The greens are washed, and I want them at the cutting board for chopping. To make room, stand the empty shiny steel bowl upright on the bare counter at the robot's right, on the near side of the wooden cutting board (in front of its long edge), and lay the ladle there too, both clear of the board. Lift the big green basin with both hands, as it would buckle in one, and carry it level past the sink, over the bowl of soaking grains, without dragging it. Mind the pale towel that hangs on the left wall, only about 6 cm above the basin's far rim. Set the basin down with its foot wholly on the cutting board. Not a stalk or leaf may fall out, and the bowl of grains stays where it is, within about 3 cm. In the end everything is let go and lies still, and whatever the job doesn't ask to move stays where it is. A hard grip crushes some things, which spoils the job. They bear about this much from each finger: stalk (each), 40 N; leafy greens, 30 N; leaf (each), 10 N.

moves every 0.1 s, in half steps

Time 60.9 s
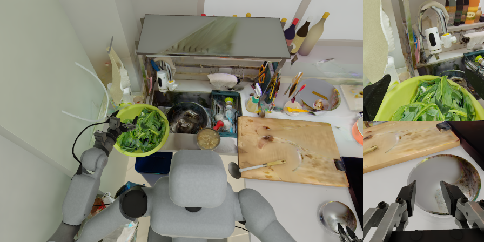C560 R688778273514554583596515475039e606684213 L438729398529528591595501469101e388739246

R440494549489466485500
R440496549489466485500
R442498549488466486500
R441500551488466486500e496478509
R441500551489466485500e493484506
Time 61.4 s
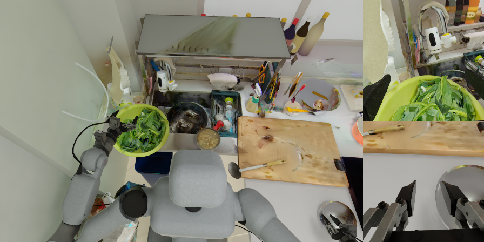C560 R673779285497563578600500504039e607677216 L438729398529528591595501469101e388739246

R442498554491466485500
R442500554491464485500
R442504554489464485500e499486508
R441504553489464485500e495492502
R443500556491466485500
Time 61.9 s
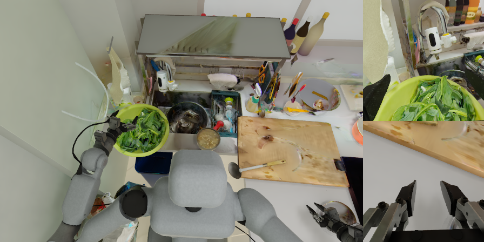C560 R660781297484571568593488534039e606673219 L438729398529528591595501469101e388739246

R442502556488466486500
R441504553487464486500
R441506553488464486500e508496508
R442506554489464485500e510500507
R443504558491464485500
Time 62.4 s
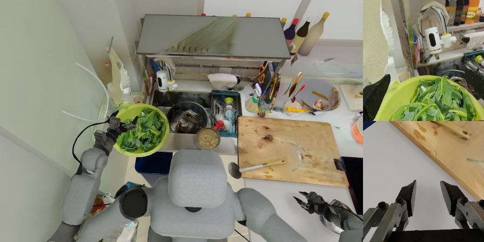C560 R647783309476581553576481562039e609670223 L438729398529528591595501469101e388739246

R440506555488464486500
R441508551487464486500
R441508551487464484500
R441508551489464485500
R441508551488464486500
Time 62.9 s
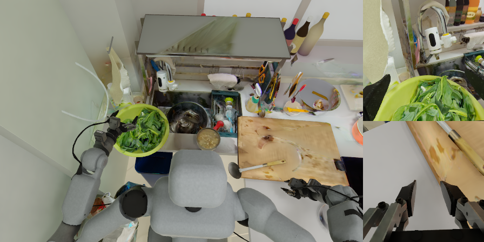C560 R635785320475589538553480582039e614667229 L438729398529528591595501469101e388739246

R441508551487464486500
R442508549487462486500
R441508547487462486500
R443510547487464484500e550502567
R441510547487464484500e553508575
